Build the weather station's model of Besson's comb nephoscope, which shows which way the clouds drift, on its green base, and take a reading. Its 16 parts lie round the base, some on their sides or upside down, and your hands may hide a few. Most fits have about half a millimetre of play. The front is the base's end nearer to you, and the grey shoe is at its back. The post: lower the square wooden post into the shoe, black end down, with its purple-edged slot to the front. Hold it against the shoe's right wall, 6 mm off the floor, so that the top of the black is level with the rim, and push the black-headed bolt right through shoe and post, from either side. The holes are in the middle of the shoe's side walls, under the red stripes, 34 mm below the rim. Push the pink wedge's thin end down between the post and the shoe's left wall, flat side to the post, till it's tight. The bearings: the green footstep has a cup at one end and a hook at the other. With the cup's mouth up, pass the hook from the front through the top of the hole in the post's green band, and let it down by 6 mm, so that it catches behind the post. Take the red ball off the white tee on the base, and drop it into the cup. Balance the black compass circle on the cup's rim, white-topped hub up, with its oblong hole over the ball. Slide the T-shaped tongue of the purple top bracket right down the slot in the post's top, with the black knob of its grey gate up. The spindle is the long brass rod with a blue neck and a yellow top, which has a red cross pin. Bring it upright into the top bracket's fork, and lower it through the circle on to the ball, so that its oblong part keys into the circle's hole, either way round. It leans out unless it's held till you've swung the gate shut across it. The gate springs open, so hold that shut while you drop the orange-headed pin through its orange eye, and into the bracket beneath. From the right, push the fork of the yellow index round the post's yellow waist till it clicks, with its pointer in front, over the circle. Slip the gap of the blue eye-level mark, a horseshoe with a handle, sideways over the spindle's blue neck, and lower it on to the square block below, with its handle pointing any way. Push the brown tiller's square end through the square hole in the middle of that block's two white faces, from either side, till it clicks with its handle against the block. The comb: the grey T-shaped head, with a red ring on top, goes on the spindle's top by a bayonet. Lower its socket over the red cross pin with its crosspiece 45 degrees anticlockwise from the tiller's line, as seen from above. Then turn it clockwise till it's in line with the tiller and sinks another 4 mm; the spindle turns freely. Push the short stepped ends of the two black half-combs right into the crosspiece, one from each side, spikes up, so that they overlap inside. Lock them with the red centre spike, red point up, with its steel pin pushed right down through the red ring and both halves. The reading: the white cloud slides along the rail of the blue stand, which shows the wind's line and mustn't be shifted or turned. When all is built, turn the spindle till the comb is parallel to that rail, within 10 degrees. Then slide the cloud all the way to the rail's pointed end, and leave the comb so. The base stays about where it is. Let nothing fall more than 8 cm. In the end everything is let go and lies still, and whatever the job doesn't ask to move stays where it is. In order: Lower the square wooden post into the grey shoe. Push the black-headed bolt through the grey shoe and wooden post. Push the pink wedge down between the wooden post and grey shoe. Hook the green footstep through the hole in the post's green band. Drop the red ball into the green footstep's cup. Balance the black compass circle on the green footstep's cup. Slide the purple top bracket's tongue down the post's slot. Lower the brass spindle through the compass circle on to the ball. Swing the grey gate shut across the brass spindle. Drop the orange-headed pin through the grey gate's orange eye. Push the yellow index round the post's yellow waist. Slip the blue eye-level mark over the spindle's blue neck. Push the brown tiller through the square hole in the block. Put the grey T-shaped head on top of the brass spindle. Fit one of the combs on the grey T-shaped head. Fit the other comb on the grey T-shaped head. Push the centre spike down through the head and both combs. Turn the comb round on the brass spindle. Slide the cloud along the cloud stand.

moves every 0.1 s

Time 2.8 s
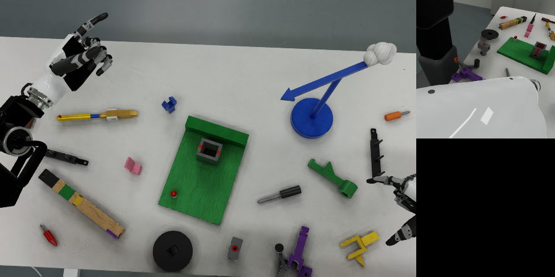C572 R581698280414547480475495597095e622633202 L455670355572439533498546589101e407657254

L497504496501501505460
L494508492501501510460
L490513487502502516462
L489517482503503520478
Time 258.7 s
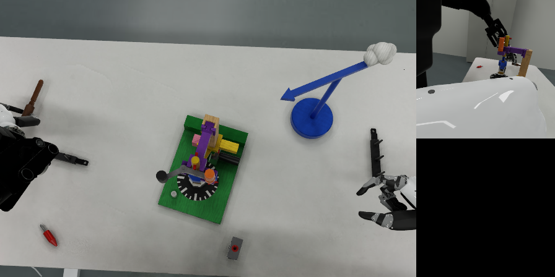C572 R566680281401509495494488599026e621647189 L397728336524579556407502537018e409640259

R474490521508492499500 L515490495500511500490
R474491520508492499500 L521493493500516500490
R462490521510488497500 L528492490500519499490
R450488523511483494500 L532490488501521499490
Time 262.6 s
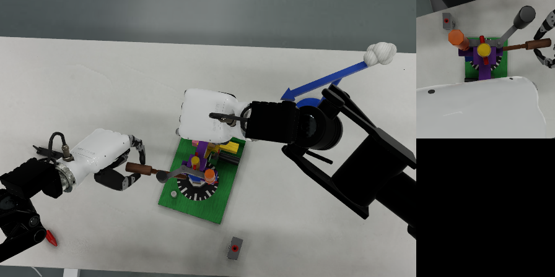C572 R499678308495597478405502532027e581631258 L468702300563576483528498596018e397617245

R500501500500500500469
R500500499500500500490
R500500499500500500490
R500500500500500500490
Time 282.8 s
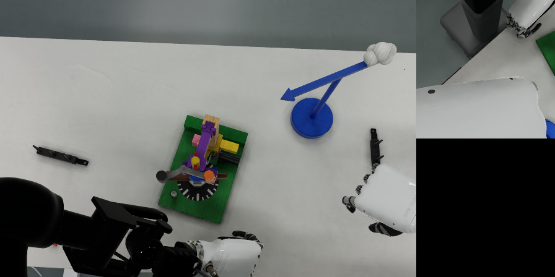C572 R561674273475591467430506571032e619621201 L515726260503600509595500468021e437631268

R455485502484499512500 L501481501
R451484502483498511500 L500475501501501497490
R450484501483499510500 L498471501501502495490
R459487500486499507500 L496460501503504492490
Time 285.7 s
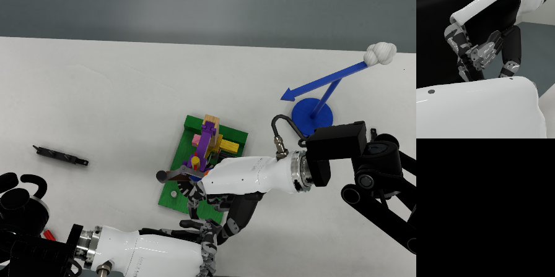C572 R501657266449532420423525559027e595613243 L501661262548583527576475440021e395610238

R501500500501500501464
R501500500500500500484
R500500500500500500484
R500500500500500500484
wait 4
L500500500500500501522
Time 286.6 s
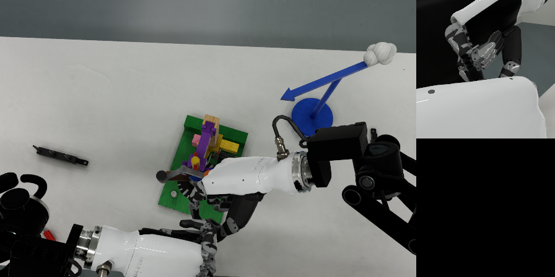C572 R501657266449532420423525559021e596614243 L501661262548583527576475440021e395610238

L500500500500500501522
L500501500500500500513
L500500500500500500505
hold
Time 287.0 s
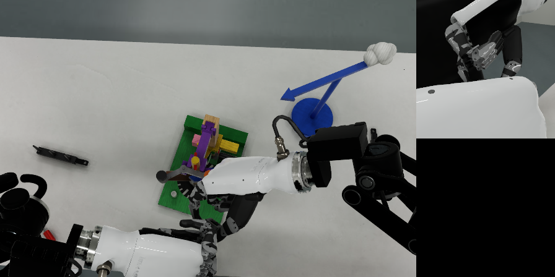C572 R501657266449532420423525559021e596614243 L501661262548583527577476441030e395610238

hold
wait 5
L498502495500500500492
L495504491500500500492
L492505488
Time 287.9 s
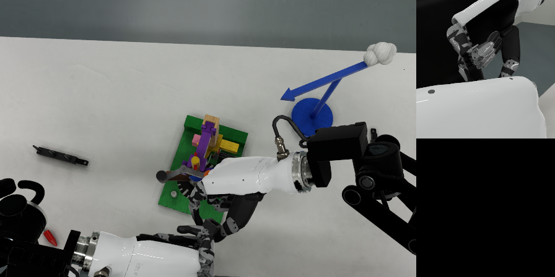C572 R501657266449532420423525559021e596614243 L499662259548584527576476440030e393611237

L491506487
L490509493498497500500e487515489
L488511499497494501500e488516489
L484515509495489501500
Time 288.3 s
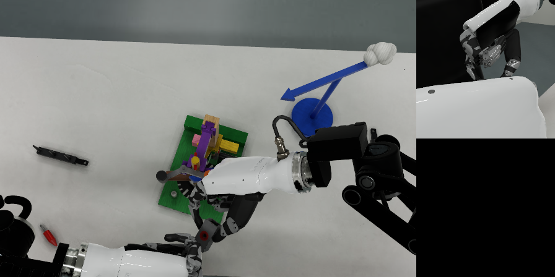C572 R501657266449532420423525559021e596614243 L494666258545585528581475446029e389615232

L482519518494486501500
L481522520491483500500
L481524520488481499500
L484524516487482496500
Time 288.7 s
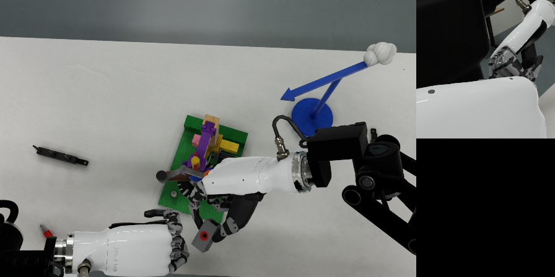C572 R501657266449532420423525559021e596613243 L487675267539589526591469472029e386618229

Re498494498 L487522512486483494500
Re497494498 L489521509486483494500
R499498500 L491520508486483493500
L492519506486484492500
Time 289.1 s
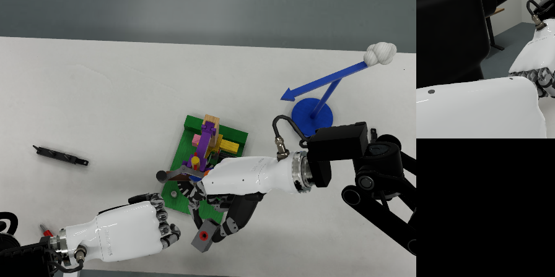C572 R501657266449532420423524559021e595612242 L483683271541589519591459498029e386621229

L493518505486484492500e497513500
L493516505486484492500e497514499
L492515506486484492500
L491514507487484492500
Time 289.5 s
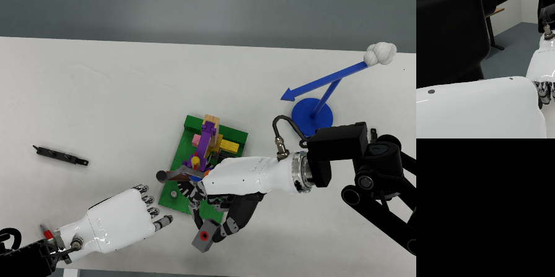C572 R501657266449532420423525559021e595612242 L479689274548587511582451529029e385625230

L491514507487484492500
L491514508487483493500
L490513509487483493500
L490512508487484492500
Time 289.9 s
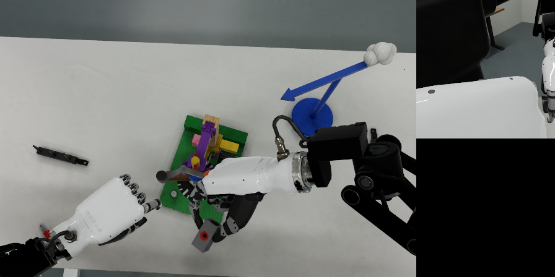C572 R501657266449532420423525559021e595612243 L474696279556583507564452560029e385629231

L489512509487484492500e497512496
R495496510499500504490 L489512509486484492500e497513495
R489492521498500508490 L489511510486484492500
R487492531496502513490 L491510511487485492500
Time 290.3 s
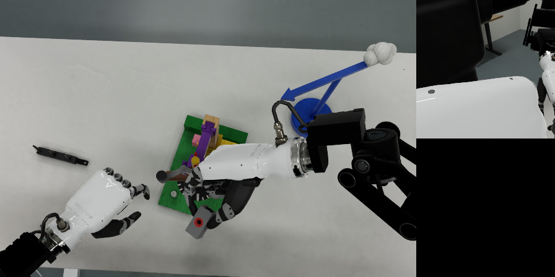C572 R498654272446526420421518559021e593615246 L470701283564577504542461582029e384633230

R486491537494504516490e486520519 L493508512487485491500
R491496541492506516490e488526518 L496506512487486490500
R494498541492507516490 L499504512487487490500e500513499
R500504535491507513490 L505501513487488489500e500515500
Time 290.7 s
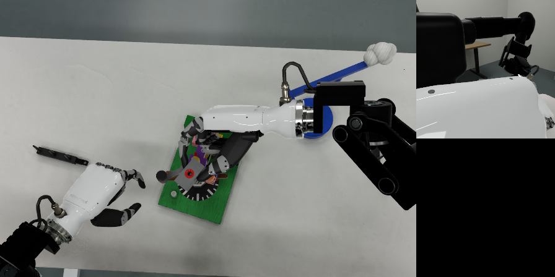C572 R496651289435505424424505565021e589625252 L469703288573568503518476595029e385636232

R502506528492506511490 L507499514486488487500
R502507519494504508490e498528506 L513494515486491487500
R502508513495503505490e501526504 L517490516488493487500
R503514508496502502490 L518486516491495489500
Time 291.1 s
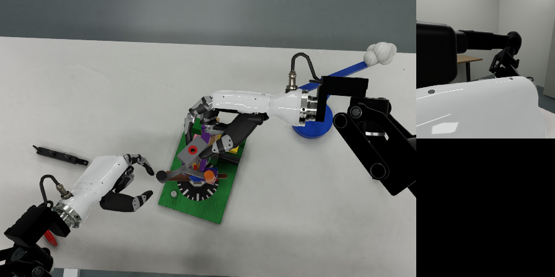C572 R497653297431493428427501569021e588634255 L474702293584554501502495600029e386640235

R502515504 L516487513493497491500e504511506
R500508501 L509491508497498496500e501509501
R500504500 L502499502
hold
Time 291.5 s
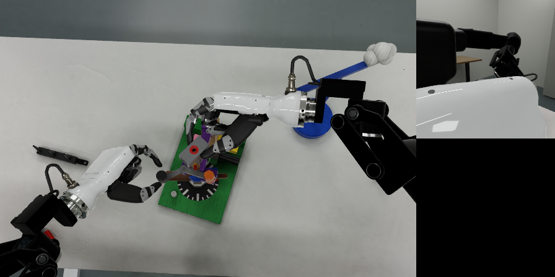C572 R497655297431492428428502569021e587636255 L478699296587549501500499600029e387642236

hold
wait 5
L504503500501500500500
L509506501
L510508500
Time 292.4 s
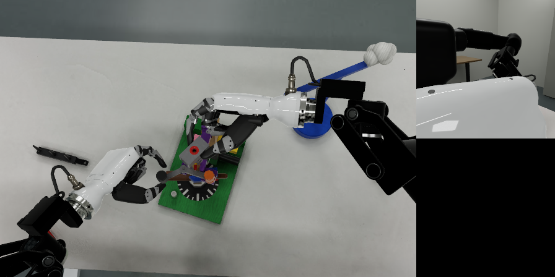C572 R497656297431492428428502569021e587637255 L480700296587549501500498600029e388644238

L509507501
L508506501e504515501
L507505500e503515499
L503503500
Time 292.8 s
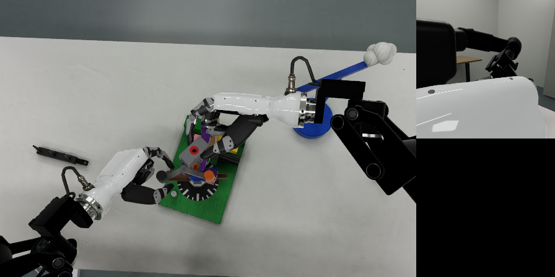C572 R497656297431492428428502569021e587637255 L483702296587549501500498600029e390649239

hold
hold
hold
L499501501501500500474
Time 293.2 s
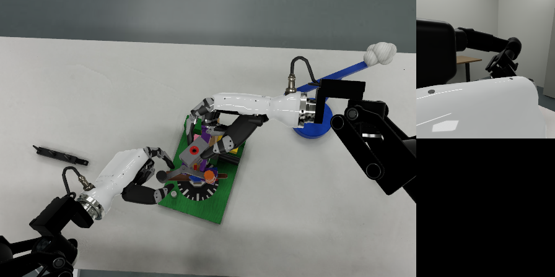C572 R497656297431492428428502569021e587637255 L483702296587549501500498600029e390649239

L500501501501500500474
L500500500500500500489
L500500500500500500489
L500500500500500500489
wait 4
R500502499
R501504498502499500490
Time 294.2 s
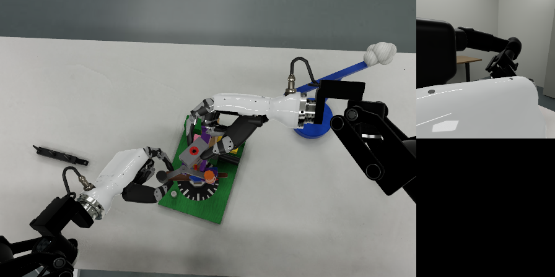C572 R497656297432493428427501569021e587637255 L483702296587549501500498600017e390649239

R501504499
R500503501e502511500
R499505500e502514499
R500510500
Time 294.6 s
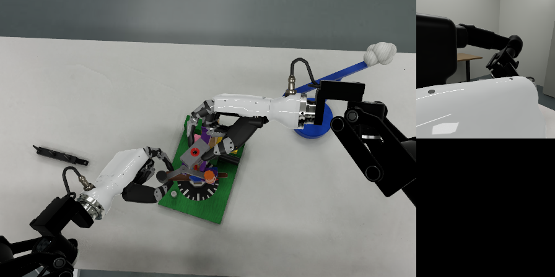C572 R497658297432494427427500568021e588640255 L483702296587549501500498600017e390649239

R500509499
R499506500
R499504500
R499502500e501506500
